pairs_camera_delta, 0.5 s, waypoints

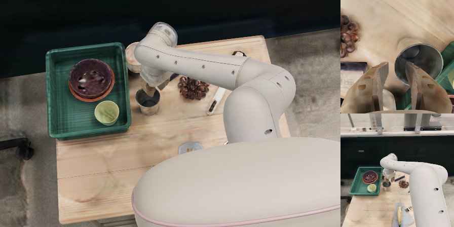R -46 -74 1412, -5 42 90, -76 57 -31, 35. Camera 1362, 0 -39 -92

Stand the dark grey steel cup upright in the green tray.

position x=+0 y=+2 z=+6 rotation rx=+0.0 ry=+0.4 rz=-0.2 grip=+2
